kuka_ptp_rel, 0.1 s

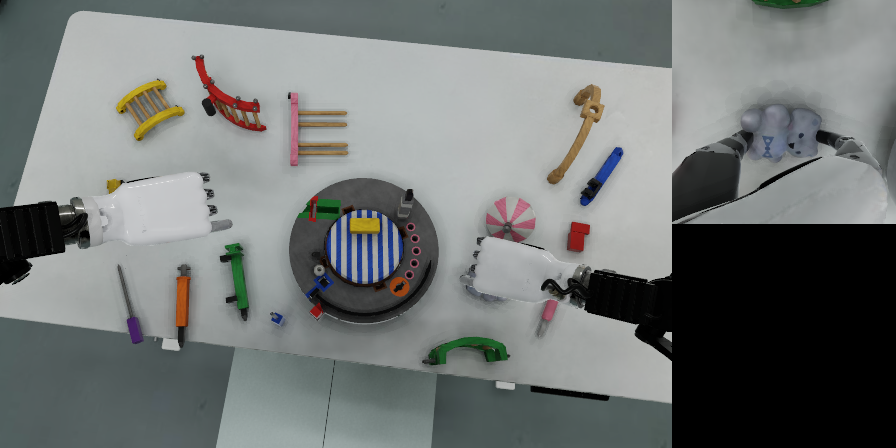R joints 80 -47 -34 83 -130 -30 18, 347 -218 -26, -1 3 -100, 14 99 3, 49, tips -26 126 204, -31 189 213, -39 127 163, -60 130 156, -82 134 150. L joints -73 67 8 -98 124 18 -25, 361 212 111, 3 -9 -100, 27 -96 10, 61, tips 27 103 189, 28 197 197, 37 127 148, 58 132 142, 80 136 135. Camera 184 -1 773, 29 4 -96, 9 -100 -1

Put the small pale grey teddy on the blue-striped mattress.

R: PTP_REL {A1 0.32, A2 -0.14, A3 0.04, A4 0.36, A5 0.10, A6 0.26, A7 0.03}
R: GRIP(0.0)
L: GRIP(65.6)
